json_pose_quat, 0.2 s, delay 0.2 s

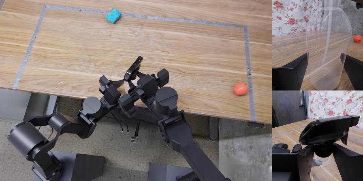R 339 -8 204, 72 66 -22, 68 -73 0, 27. L 344 -5 103, 75 -66 -6, -66 -75 -1, 55. Camera 71 -43 812, 34 2 -94, 12 -99 2
{"right": {"position": [0.339, -0.008, 0.204], "rotation": [0.229, -0.726, -0.284, -0.583], "gripper": 0.027}, "left": {"position": [0.344, -0.005, 0.103], "rotation": [0.240, 0.680, -0.259, 0.643], "gripper": 0.055}}

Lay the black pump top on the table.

{"right": {"position": [0.336, -0.003, 0.278], "rotation": [0.226, -0.731, -0.266, -0.586], "gripper": 0.000}, "left": {"gripper": 0.015}}
